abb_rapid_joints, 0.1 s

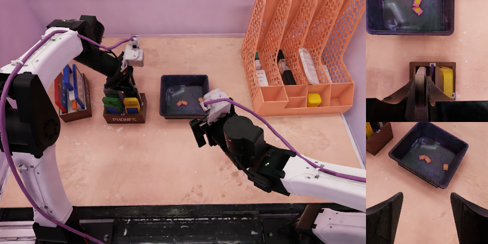R joints 51 76 32 25 22 -2, 290 -53 142, 84 43 -32, 49 -86 16, 69. L joints -6 123 107 -68 47 81, 421 167 116, -1 -72 -70, -100 -1 2, 13. Camera -24 18 701, 48 -1 -88, -1 -100 0
T_ROB_R: MoveAbsJ [51.3,76.2,32.0,24.8,22.4,-2.0], vmax, fine, tool0;
T_ROB_R: g_MoveTo 69.2;
T_ROB_L: MoveAbsJ [-5.9,122.8,106.6,-67.7,46.7,81.0], vmax, fine, tool0;
T_ROB_L: g_MoveTo 13.3;

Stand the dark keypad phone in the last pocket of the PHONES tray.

T_ROB_R: MoveAbsJ [46.6,69.2,33.2,9.4,16.6,3.9], vmax, fine, tool0;
T_ROB_R: g_MoveTo 69.1;
T_ROB_L: MoveAbsJ [-5.8,122.8,106.8,-68.2,46.7,81.1], vmax, fine, tool0;
T_ROB_L: g_MoveTo 26.5;
